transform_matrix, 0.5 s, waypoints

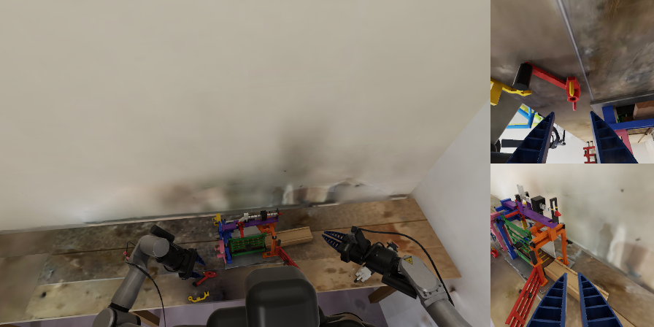R 329 -280 270, 67 67 -32, 70 -71 0, 12. L 316 228 68, -10 -53 -84, 97 -24 4, 41. Camera -65 41 1203, 65 -4 -76, -9 -100 -3
right matrix: 0.232 0.703 0.672 0.329 0.225 -0.711 0.666 -0.280 0.946 -0.004 -0.323 0.270; gripper: 0.012
left matrix: 0.225 0.969 -0.099 0.316 0.813 -0.243 -0.529 0.228 -0.537 0.039 -0.843 0.068; gripper: 0.041

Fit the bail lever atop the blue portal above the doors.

right matrix: 0.233 0.703 0.672 0.329 0.225 -0.711 0.666 -0.280 0.946 -0.004 -0.324 0.270
left matrix: 0.230 0.969 -0.088 0.313 0.819 -0.241 -0.521 0.202 -0.526 0.048 -0.849 0.030
